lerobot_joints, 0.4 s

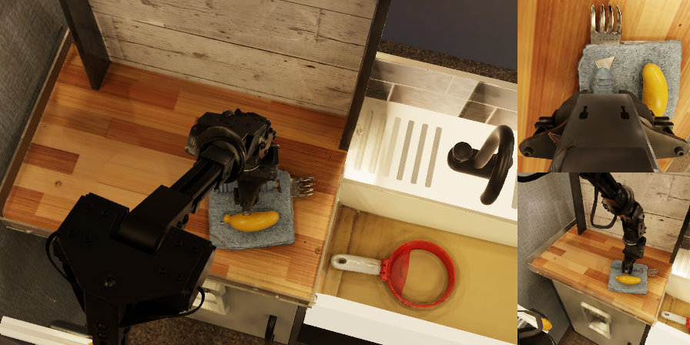R joints -7 21 27 3 43 65, 308 -39 159, 1 0 -100, -96 -28 -1, 30. Camera 16 -135 999, 34 9 -93, 26 -96 0
{"j1.pos": -6.9, "j2.pos": 20.6, "j3.pos": 26.7, "j4.pos": 3.1, "j5.pos": 43.2, "j6.pos": 65.2, "grip.pos": 61}

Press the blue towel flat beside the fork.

{"j1.pos": -6.6, "j2.pos": 13.6, "j3.pos": 23.9, "j4.pos": 2.2, "j5.pos": 52.8, "j6.pos": 65.6, "grip.pos": 83}
